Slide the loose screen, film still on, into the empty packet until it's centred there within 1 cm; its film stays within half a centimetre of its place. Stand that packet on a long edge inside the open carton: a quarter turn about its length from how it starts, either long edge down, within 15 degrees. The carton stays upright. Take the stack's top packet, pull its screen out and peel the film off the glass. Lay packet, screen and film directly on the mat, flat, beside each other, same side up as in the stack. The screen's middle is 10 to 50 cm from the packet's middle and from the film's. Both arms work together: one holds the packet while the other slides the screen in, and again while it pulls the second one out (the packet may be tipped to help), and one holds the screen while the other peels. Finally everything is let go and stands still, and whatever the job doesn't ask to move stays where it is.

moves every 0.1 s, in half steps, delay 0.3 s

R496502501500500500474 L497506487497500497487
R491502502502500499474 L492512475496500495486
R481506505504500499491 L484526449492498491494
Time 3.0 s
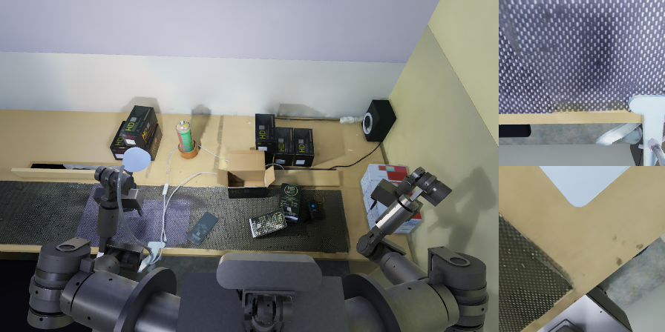C555 R644785388501600499573499432096e616772349 L376796392500600499600500497096e372782341

R472510507506500498500e447498486 L476538424486498486500
R458514509509500498500e431498476 L474548402483498483500
R445516512509498498500 L473554392483496483500
R439520514510498497500 L476558390482496484500e462524394
R432520515513498497500 L481558389483498486500e457518385
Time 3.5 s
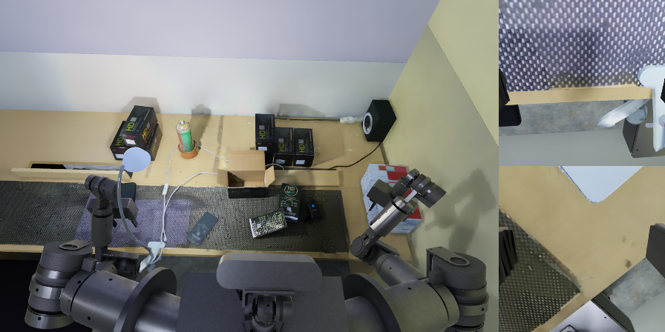C555 R640787389503600503573500431072e609772346 L372803379510599491600490498084e369786331

R428520513514498499500 L484562389485500489500
R429520512514498499500 L493566391487500490500
R428520510513500500500 L503570394488500495500
R426520511514500501500 L510574396489502496500
R427520509517498502500e485520435 L520576398493504498500e499484371
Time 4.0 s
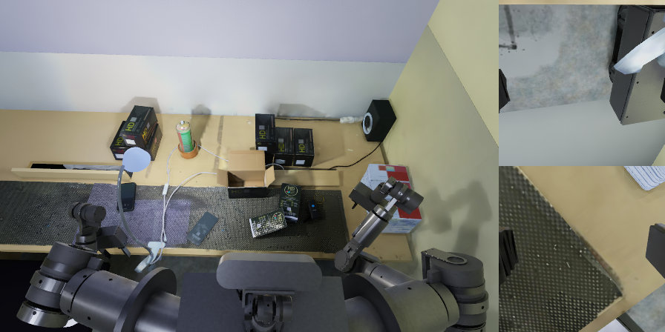C555 R623791394506599515573506432072e593774334 L368819350523595477597477503084e363791303

R428520507517498502500e501526435 L528576402496504501500e508478371
R431520508518498500500 L549570408496508511500
R429518505518498503500 L566564417497512515500
R425516500519498505500e511522431 L591540438499516521500
R425514500519498505500e528530433 L608520455503516529500
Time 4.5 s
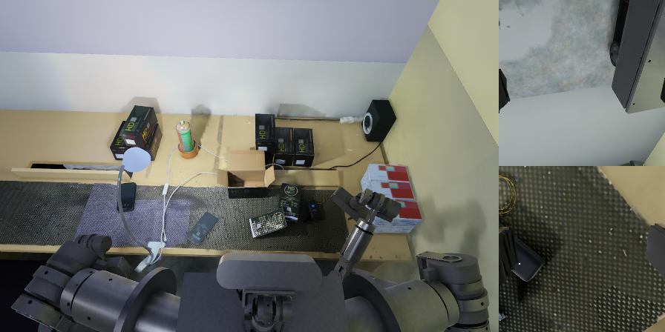C555 R605796397505595531574518435072e586778316 L373839324523593471597477501084e365788271

R432514496522498505500 L617488484509518526500
R430512493523498509500 L616464503509518524500
R426512486525496511500e537522423 L608446527513516515500e588510531
R426510483525496511500e557528424 L600436542515516511500e582512546
R432508481526494512500 L586436564515516506500
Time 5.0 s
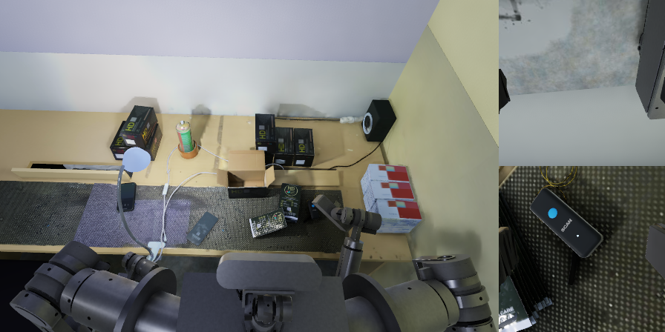C555 R585799399500586550573535441071e587782296 L399844313496596473599500487084e382786259

R431506476530494517500 L576438580514518499500
R435504465529492520500 L568444595513518494500
R436504460528490521500e575506412 L560450604512518493500
R440502459526490522500e578502422 L554458609512520493500
R444500458526490522500 L550466614511520491500
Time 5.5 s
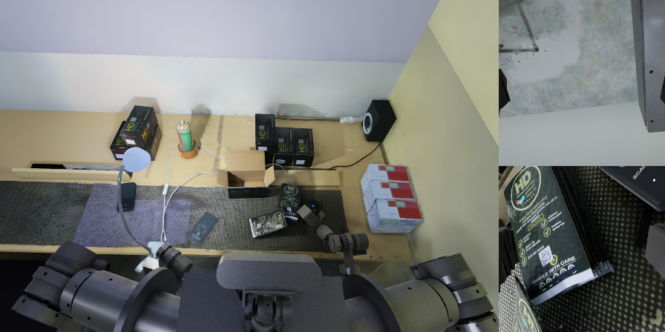C555 R566800395486568572568559457071e599786273 L422828328487598487596509473083e401789275

R452498457525490524500 L546478618508520491500
R456500459521488522500 L543488621507520489500
R468502467516490516500 L534496610505518491500e495492598
R476500474513492513500 L528502599504516492500e489490587
R482500481510496510500 L516504570503510495500
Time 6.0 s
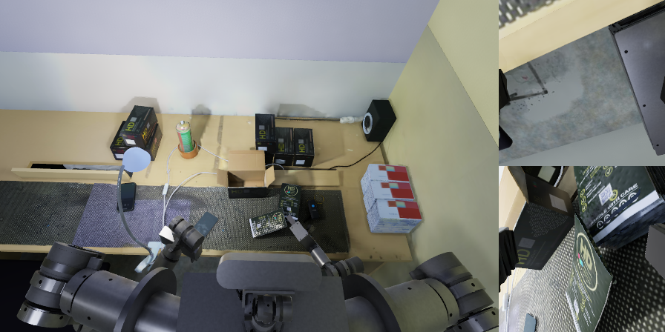C555 R550798385466542584555582482071e616786254 L436819358494600497589504455083e410790302

R490502488505498506500e504494483 L510502541502506496500
R495502494 L504500517
L499498506
hold
hold
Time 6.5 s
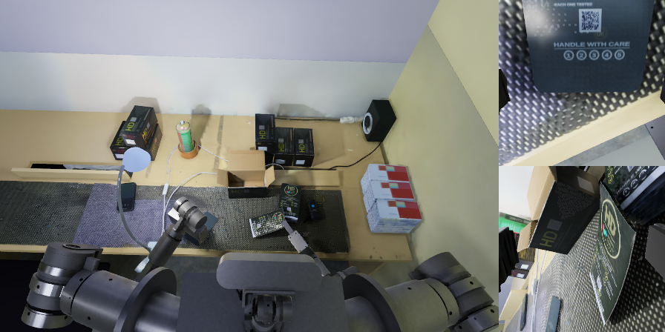C555 R545797380458530586547588492071e624785249 L442820376500600500584500446083e410788318

hold
R501510502500500500460 L500512497
R503520503500500503460 L502522496
R505538503498500507483 L503524495
R505552506499500508495 L502522496
R500544518499500506488 L500518497
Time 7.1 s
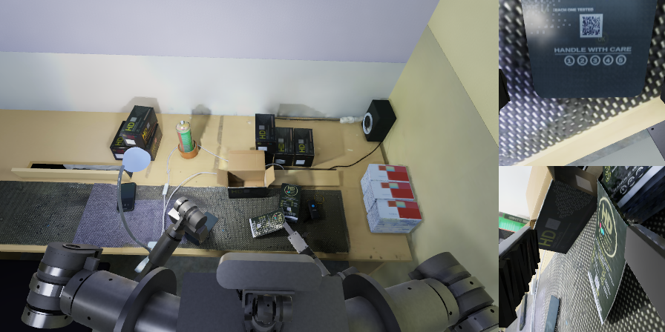C555 R545799380458529586547588492041e624785249 L442821376501600500584499446083e409788318

R493534526500500503489 L499514498
R489518527 L499508498
R488510526 Le489502506
R489506522 Le488500507
R491504518
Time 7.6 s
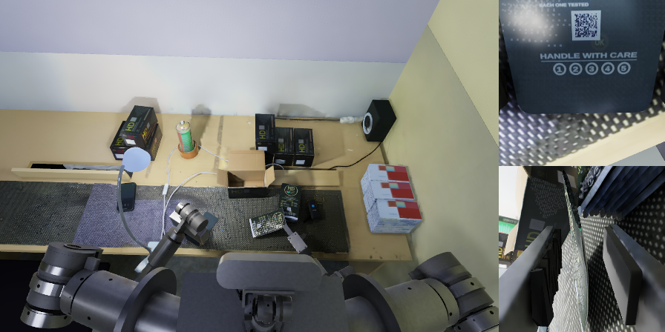C555 R545809384457528586542590492023e627787254 L443826376501600500584500446083e408789315

R495502509
hold
hold
hold
R499498498
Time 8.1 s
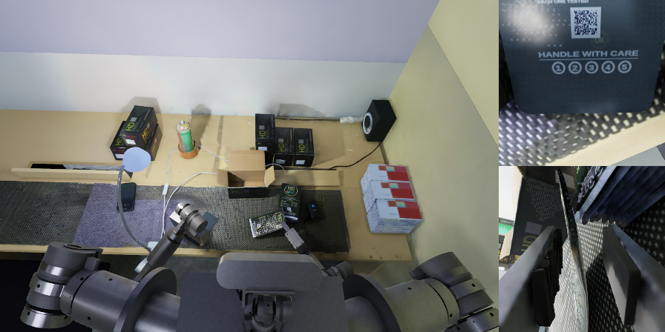C555 R543811389457528586542590492022e625788258 L443826376500600500584500446083e406789316

R499496498 L501500502
R497494500
R496492498
R494488499
R494486499
R496488498500500500484 L500500500500500500480
R496492498500500500484 L500500500500500500480
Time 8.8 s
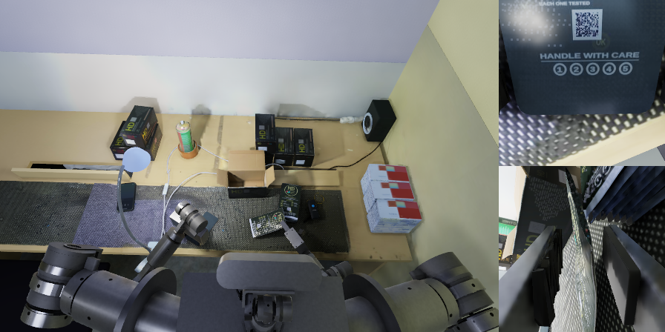C555 R542809389457528586542591492022e624788258 L443826376500600500584500446083e406789316

R497496500 L500500500500500500491
L500500500500500500492
L500500500500500500492
hold
R500488500500500500506 L500494500
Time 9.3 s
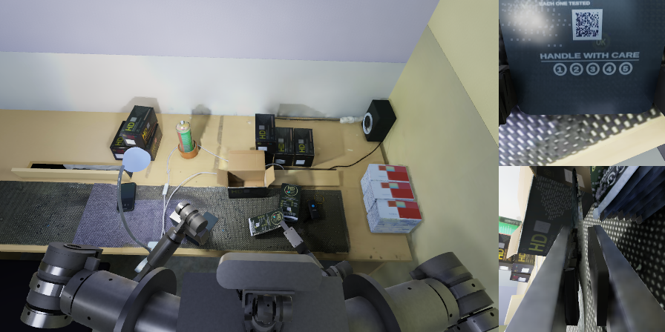C555 R541807388457528586542591492006e623788258 L443826376500600500584500446073e406789316

R500478500 L500488500
R500462497 L500478500
R501448494 L500472500
R492452494515498487500 L507462499
R485460494529496476500 L513454494
R477470491542494460500 L531456485505504496490
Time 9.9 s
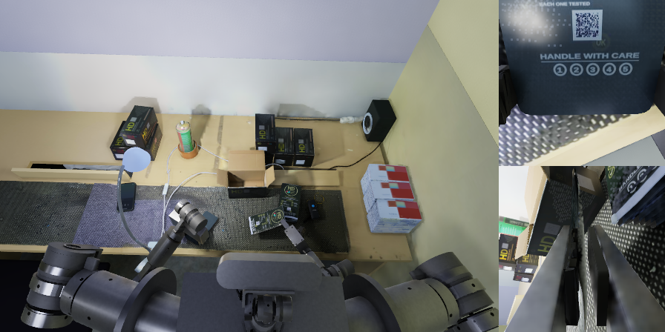C555 R541801388457528586542590492006e622788257 L442823376500600500584500446073e408788317

R470474491553492448500 L548458476506506495490
R464476491555492444500 L554458468505506496490
R464474491555494441500 L557456466506506495490e529490497
R462474492553498438500 L557456466506506495490e524490498
R464476494550500435500 L556456467506506495490
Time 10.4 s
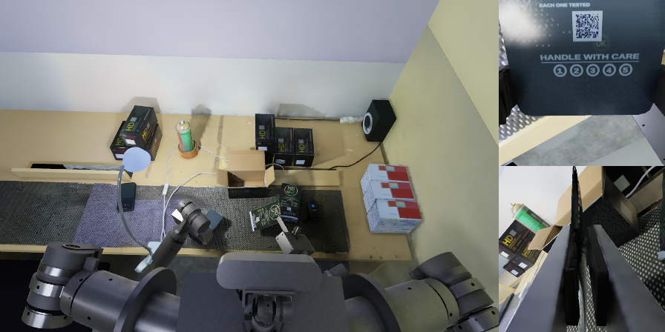C555 R535790386458509591570567526006e615785252 L450812371502600502582500443073e415786318

R464478494548502432500 L557454468508506494490
R465478495548504432500 L556454467508506494490
R466480497545506432500 L554456465505506493490
R470482499542510432500e467486504 L554458465505506493490e528484505
R476486499542510432500e482494507 L547462472506504495490e519488513
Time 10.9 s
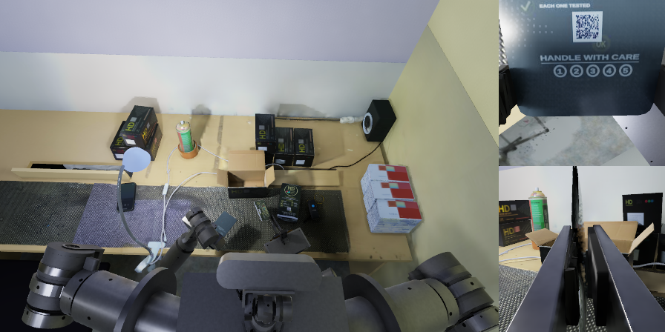C555 R525783384456489589590494544006e598777246 L465800363507599508579499439073e424783316

R479492499539510428500 L537468479505504496490
R488500505537514425500 L531478490
R496504508535514427500e491496505 L525486502502502499490
R505512512531514428500e506508508 L522492511e500492526
R507514515528516425500 L520496512e494494534
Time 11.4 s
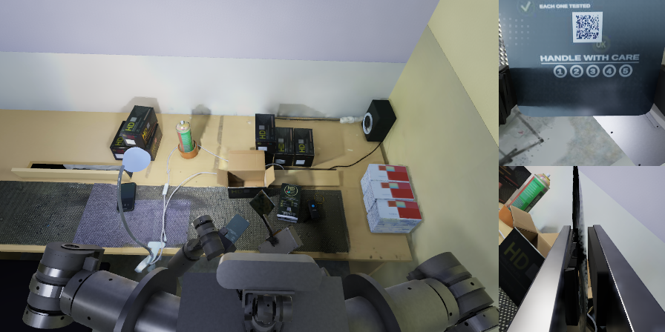C555 R518780384454485588562424519006e587771246 L477790355512599512577498436072e431779316

R508512516522516435500 L518496519
R508510516515514449500e493498504 L521498522
R506508511508510465500e509510505 L523498522
R501504504505504481500 L522498521e495490538
R501500502502502490500 L516498516e489492540
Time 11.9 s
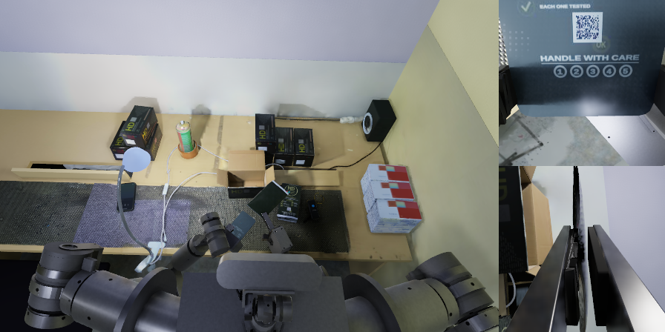C555 R520783387459491591501400491006e583768246 L483788358513598513576498435072e433777322

L509498514
Re515512506 L505498506
Re515514506
hold
hold
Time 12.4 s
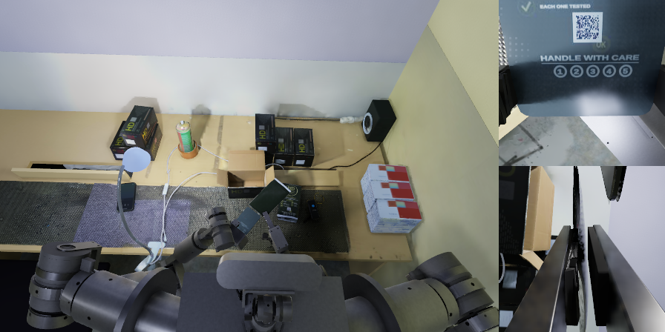C555 R520783389461494592487402488006e583769247 L487788362513598513576498435072e433774328

hold
hold
hold
hold
hold
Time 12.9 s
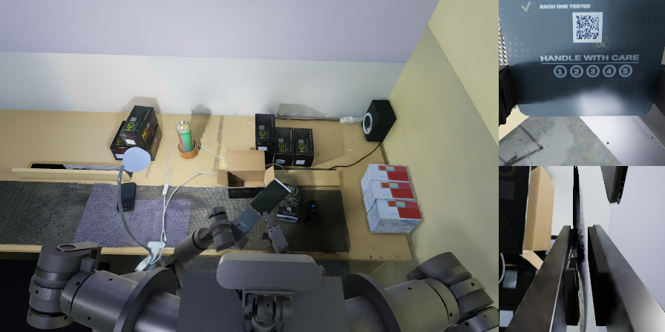C555 R520783389461494592487402488006e585770247 L487788363513598513576498435072e433774328

hold
L494504492
L489506483500500497490
L492514484
L494520487499500498490e472512507
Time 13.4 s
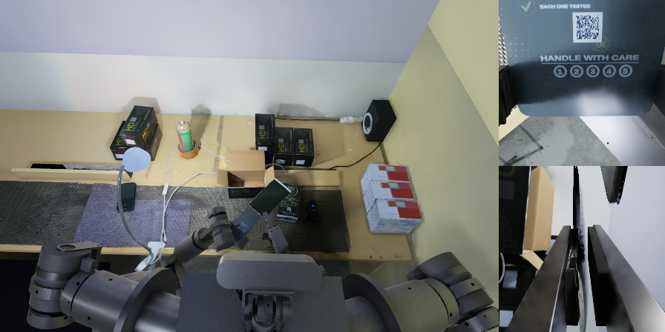C555 R520783389461494592487402488006e585771247 L487788362513598513576498435072e433774328

L499516493e476506518
L503510503
L507504505
L508500506
L504500505e496496517
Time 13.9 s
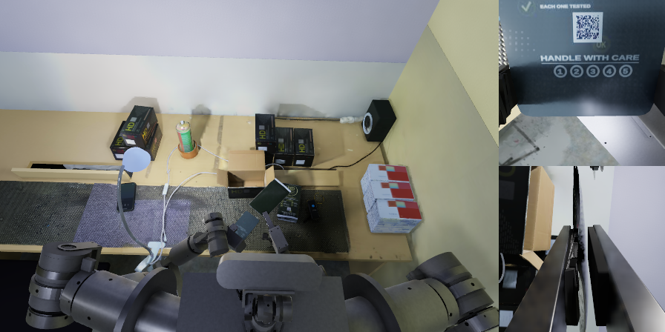C555 R520783388461494592487402488006e585771247 L486791359515598512576497435072e428777328

Le493498514
hold
hold
hold
hold
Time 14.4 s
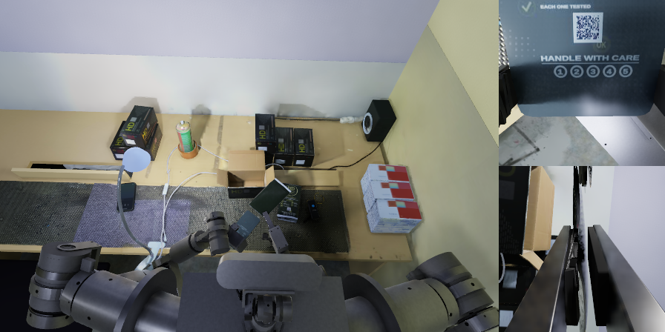C555 R520783389461494592487402488006e585771247 L487792360514598512576497435072e427776331

hold
L501500502
L503500503
L504498505
L505498506e495494522
L505498506e492492525
L502498509
L505498506
L505498506
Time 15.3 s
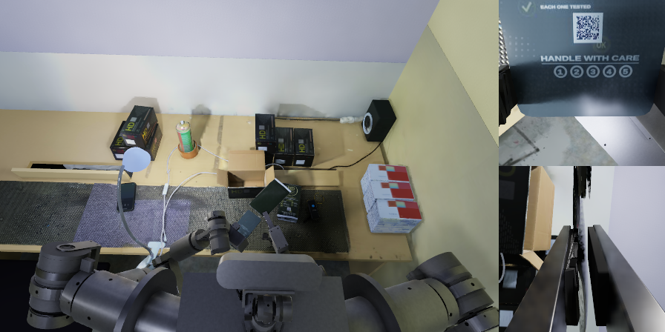C555 R520783389461494592487402488006e585771247 L488791361514598512576497435073e427775333

L503498503
Le496496511
Le496498511
hold
hold
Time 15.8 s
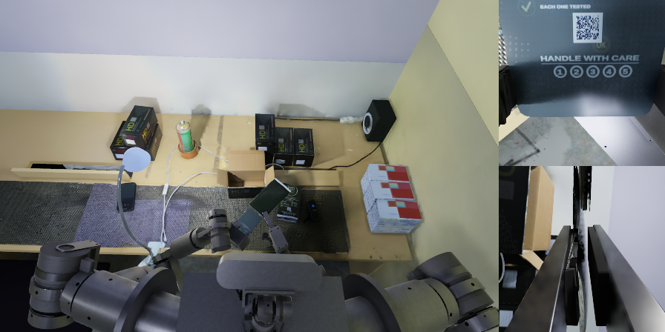C555 R520783389461494592487402488006e585771247 L489791362514598512576497435073e427775335

hold
hold
L505498509500504500490
L508498519500506500490
L510496525501508502490
L512494527501508502490
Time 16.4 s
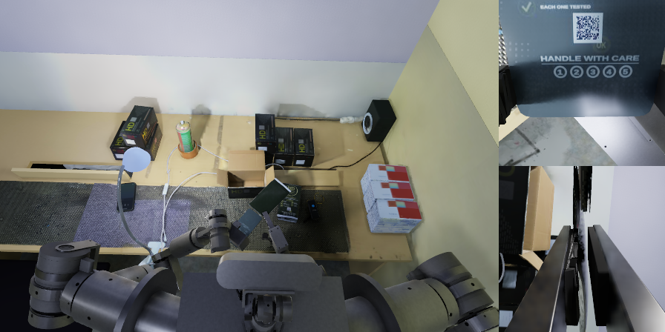C555 R520783389461494592487402488006e585771247 L489791363514598512576497435073e426774336

L513494528501508502490e495478541
L513494528501508502490e492476543
L517492533501506502490
L524492532501504502490
L531492534
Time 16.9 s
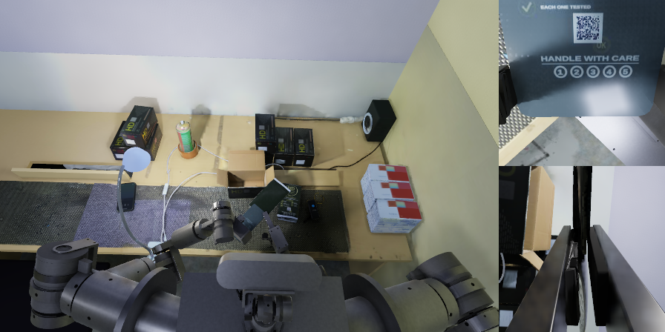C555 R520783389461494592487402488006e585771247 L492790369514598511571498430073e427770343

L535490536
L538488536e511462538
L538488536e510458541
L528490534
L523492525
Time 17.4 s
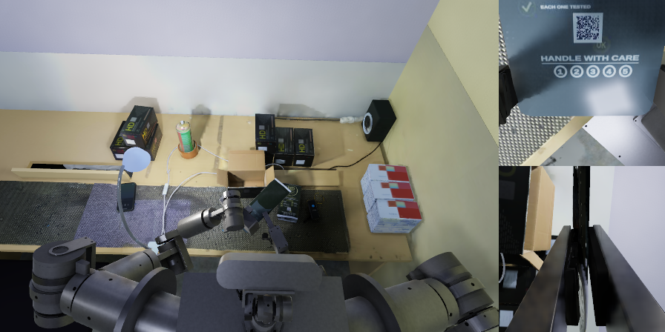C555 R520784389461494592487402488005e585771247 L500788378514598512569499428073e430763350

L512496511
hold
hold
hold
L500500500500500500514
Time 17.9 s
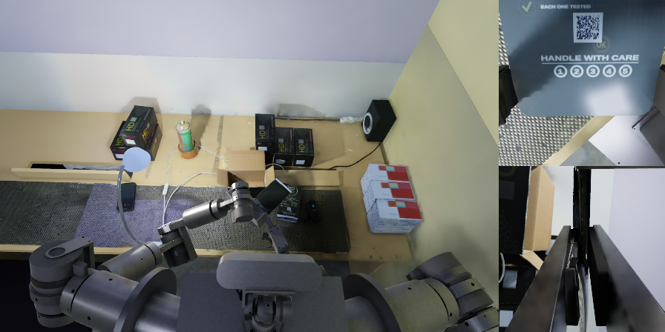C555 R520783389461494592487402488006e585771247 L506786384514598512569499428073e433756356

L500500500500500500513
hold
hold
hold
hold
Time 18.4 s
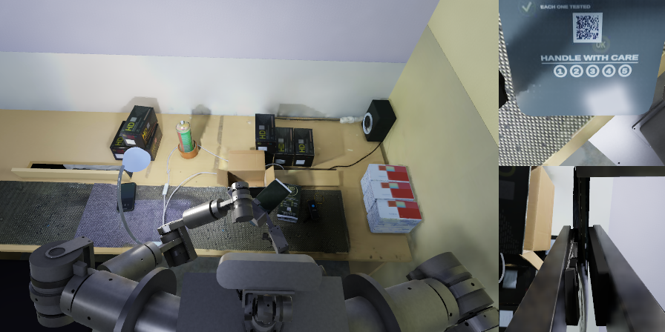C555 R520783389461494592487402488006e585771247 L506786384514598512569499428086e432756356

hold
L500498500
L492484494
L486472486e490492516
L471476472e479504512
L455486462
L465494467
L478496479
L490498490
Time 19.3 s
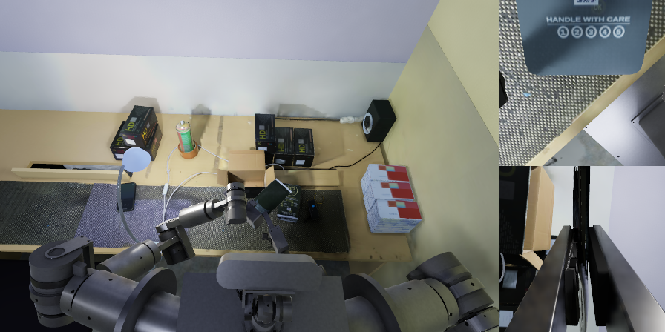C555 R520783389461494592487402488006e585771247 L501781379514598512569499428086e431756357

Le491498508
Le492496509
hold
hold
hold
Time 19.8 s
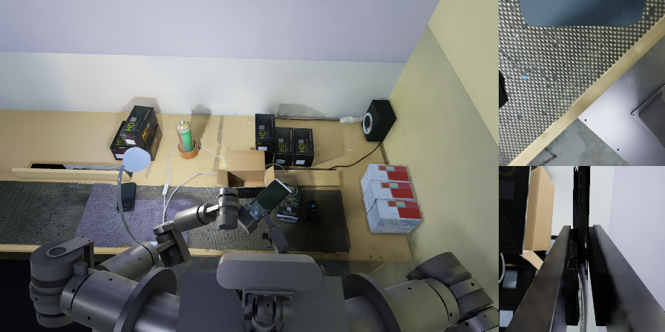C555 R520783389461494592487402488006e585771247 L497781375514598512569499428086e428759356

Le497502500
L501498504502504499500e500504497
L500496510503506497500e502506493
L501496514503508497500e504508489
L501494517503512497500e507510486
L498494520503512497500e509512482
L495496522505514496500e508514478
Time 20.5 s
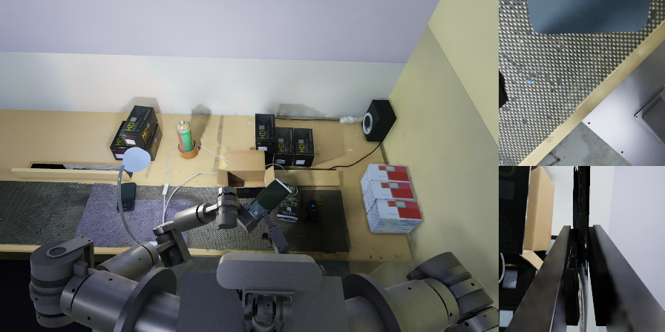C555 R520783389461494592487402488006e585771247 L497780377515598513567499425086e428760356

L492498525506516498500e508516475
L488500526506516501500e511514473
L483504527506516501500e513516471
L479508525506518501500e510518468
L472514523505518503500e512518467
